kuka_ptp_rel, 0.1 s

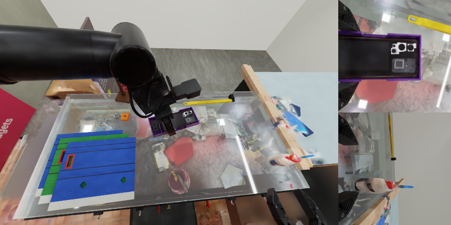R joints 73 -69 23 -107 6 -66 -81, 117 -369 223, 97 -10 -20, -10 -99 0, 80. L joints 88 156 83 -103 94 67 11, 382 -24 185, 6 -25 -97, -97 -25 0, 84. Camera 164 26 656, 50 -10 -86, -8 -99 7

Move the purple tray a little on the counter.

R: PTP_REL {A1 0.05, A2 -0.50, A3 -0.53, A4 0.07, A5 -0.81, A6 -0.46, A7 -0.35}
R: GRIP(79.7)
L: GRIP(73.4)
